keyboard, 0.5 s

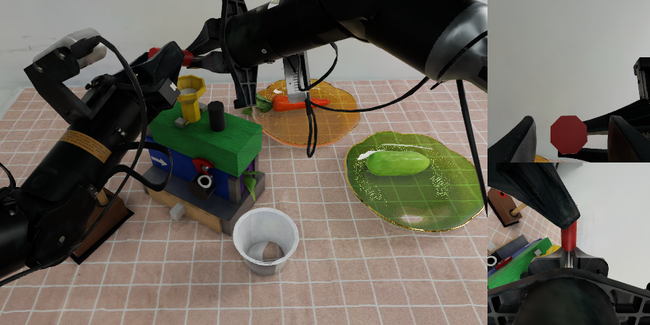R -66 226 413, -76 48 44, -13 -77 62, 9. L -103 204 372, 39 -19 90, 77 -47 -44, 42. Camera 529, -2 71 70, 100 3 0

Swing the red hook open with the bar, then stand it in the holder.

R> x9 L> d3 r1 w6 i1 q1 x1
